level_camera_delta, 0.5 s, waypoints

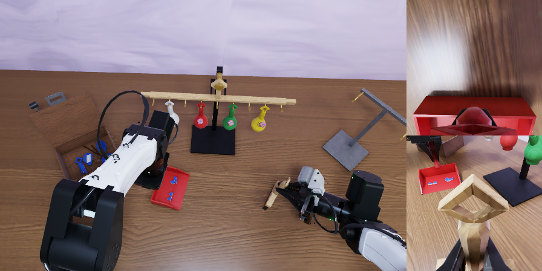R 211 715 237, -83 31 47, 51 4 86, 14. L -127 794 289, -12 99 2, 24 0 97, 14. Camera 849, 2 88 47, 100 -2 0

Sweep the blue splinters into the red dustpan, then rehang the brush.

R498492499504497501486 L500503499499500500486
